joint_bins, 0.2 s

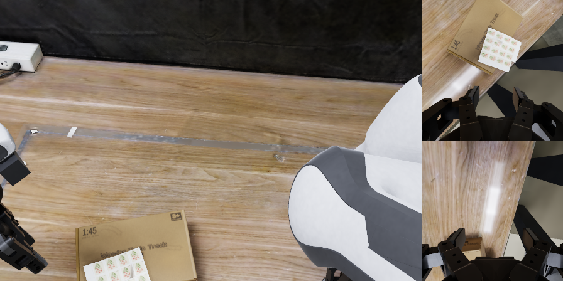R joints 10 -17 1 -148 14 130 38, 397 -134 222, -5 18 -98, -99 -16 2, 80. L joints 7 -21 6 -151 -18 120 22, 364 276 232, -7 -33 -94, -69 -67 28, 48. Camera 126 -1 804, 63 5 -77, 10 -100 1

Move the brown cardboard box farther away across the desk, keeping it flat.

133 144 128 136 139 135 121 225 131 138 132 128 115 134 117 112
